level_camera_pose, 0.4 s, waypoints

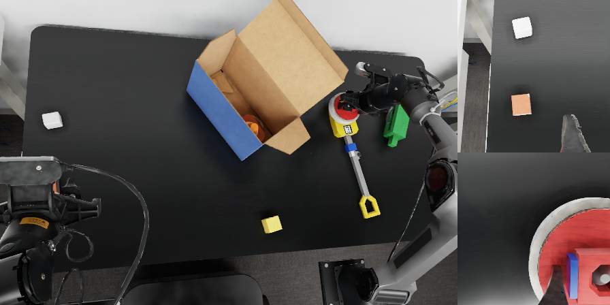R 557 786 363, 1 98 20, 99 1 -10, 58. L -131 581 80, -4 82 57, 100 0 7, 38. Camera 850, 24 94 25, 97 -25 0
R639696341501598520599501490058 L467645270496582557600500507038

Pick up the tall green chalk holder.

R643668344507591541597503478058 L467645270496583556600500507038
